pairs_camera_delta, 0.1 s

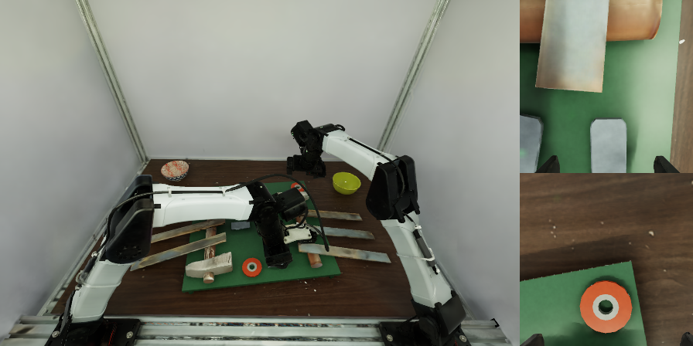R 164 8 865, -4 47 88, 100 9 0, 88. L 60 236 645, 25 74 62, 11 62 -78, 62. Camera 665, 1 -77 -63

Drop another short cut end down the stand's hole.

R: grip=+1 | L: position x=-8 y=+18 z=+11 rotation rx=+0.0 ry=-2.6 rz=+2.4 grip=+1
